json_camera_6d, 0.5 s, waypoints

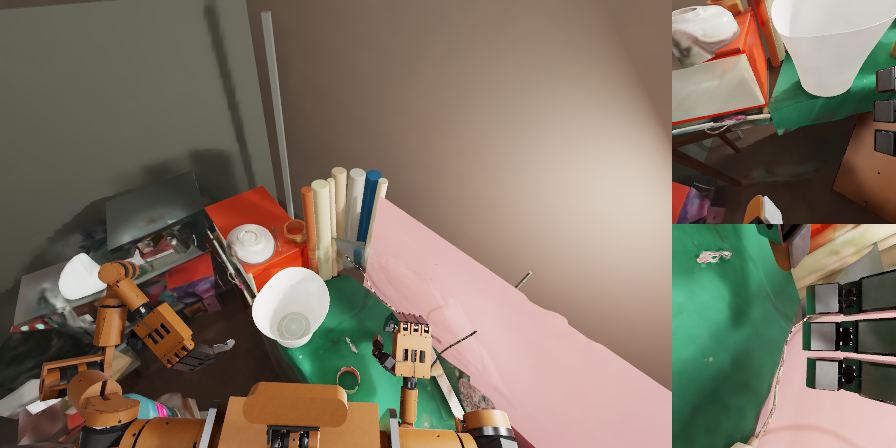R 171 390 1081, -38 26 89, -78 43 -46, 31, tips -134 -55 129, -130 -91 127, -106 -118 125, -85 -144 112. L -498 354 1024, -2 -17 98, 100 6 3, 121, tips -132 38 143, -216 178 107, -192 209 104, -161 233 94. Camera 1210, 3 -66 -75
{"right": {"position": [0.171, 0.390, 1.081], "rotation": [0.506, 0.862, -0.039, -0.776, 0.435, -0.457], "gripper": 0.031, "thumb": [-0.134, -0.055, 0.129], "index": [-0.130, -0.091, 0.127], "middle": [-0.106, -0.118, 0.125], "ring": [-0.085, -0.144, 0.112]}, "left": {"position": [-0.498, 0.354, 1.024], "rotation": [0.061, -0.983, -0.173, 0.998, 0.057, 0.028], "gripper": 0.121, "thumb": [-0.132, 0.038, 0.143], "index": [-0.216, 0.178, 0.107], "middle": [-0.192, 0.209, 0.104], "ring": [-0.161, 0.233, 0.094]}}

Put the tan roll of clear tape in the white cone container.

{"right": {"position": [0.097, 0.406, 1.125], "rotation": [0.874, 0.485, -0.026, -0.364, 0.618, -0.697], "gripper": 0.029, "thumb": [-0.134, -0.055, 0.129], "index": [-0.129, -0.091, 0.126], "middle": [-0.106, -0.118, 0.125], "ring": [-0.085, -0.144, 0.112]}, "left": {"position": [-0.498, 0.354, 1.024], "rotation": [0.061, -0.983, -0.173, 0.998, 0.057, 0.028], "gripper": 0.121, "thumb": [-0.132, 0.038, 0.143], "index": [-0.216, 0.178, 0.107], "middle": [-0.192, 0.209, 0.104], "ring": [-0.161, 0.233, 0.094]}}
